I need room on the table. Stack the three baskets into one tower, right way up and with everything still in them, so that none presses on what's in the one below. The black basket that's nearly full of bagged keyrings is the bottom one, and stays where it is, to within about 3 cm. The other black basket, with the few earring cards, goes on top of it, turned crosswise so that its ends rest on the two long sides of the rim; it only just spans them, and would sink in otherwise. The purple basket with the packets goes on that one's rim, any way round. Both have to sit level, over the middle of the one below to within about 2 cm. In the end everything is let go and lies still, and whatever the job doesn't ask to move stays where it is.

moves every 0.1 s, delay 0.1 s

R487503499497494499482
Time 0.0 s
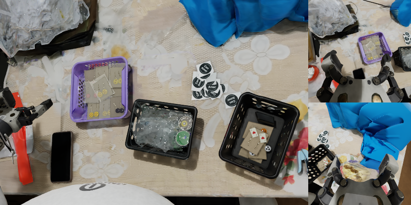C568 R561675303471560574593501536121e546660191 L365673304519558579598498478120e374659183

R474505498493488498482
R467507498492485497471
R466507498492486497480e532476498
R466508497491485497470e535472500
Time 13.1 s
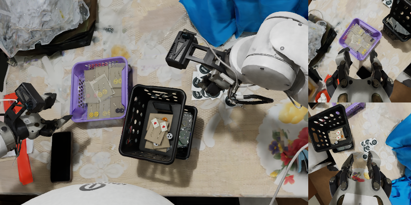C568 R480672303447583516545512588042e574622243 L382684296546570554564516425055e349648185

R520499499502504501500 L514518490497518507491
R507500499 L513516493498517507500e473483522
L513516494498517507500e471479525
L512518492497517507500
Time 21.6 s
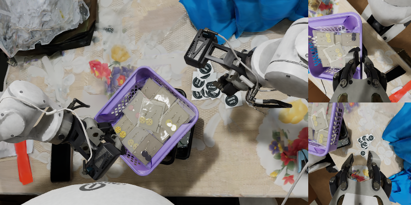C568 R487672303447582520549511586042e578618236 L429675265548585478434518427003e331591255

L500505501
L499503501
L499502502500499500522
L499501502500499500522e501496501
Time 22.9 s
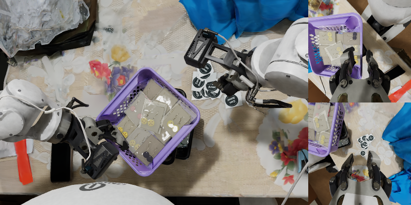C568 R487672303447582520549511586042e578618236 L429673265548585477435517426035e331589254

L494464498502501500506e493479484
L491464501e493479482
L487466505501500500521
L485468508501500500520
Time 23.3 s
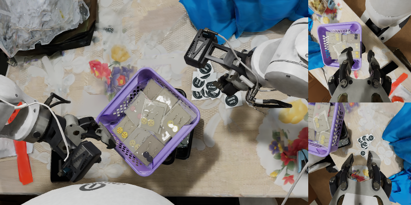C568 R487672303447582520549511586042e578618236 L426659265547585477434517427046e328582248

L490482506501500500512
L494494507
hold
hold
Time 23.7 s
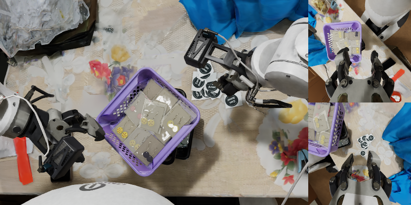C568 R487672303447582520549511586042e578618236 L422653266548585478434518427062e328574243

hold
hold
hold
hold
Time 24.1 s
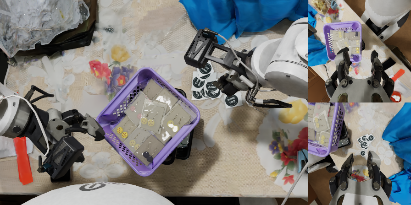C568 R487672303447582520549511586042e578618236 L422652266548585478434518427062e328574243

hold
hold
hold
hold
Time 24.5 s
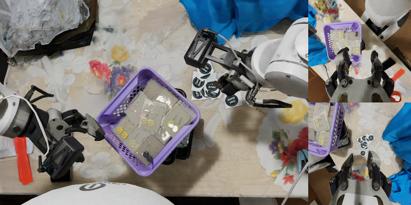C568 R487672303447582520549511586042e578618236 L422652266548585478434518427062e328574243

hold
hold
hold
hold
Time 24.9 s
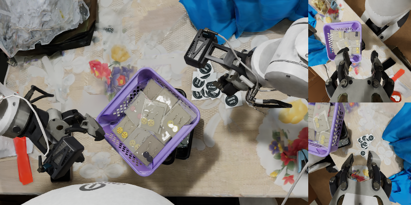C568 R487672303447582520549511586042e578618236 L422652266548585478434518427062e328574243

done
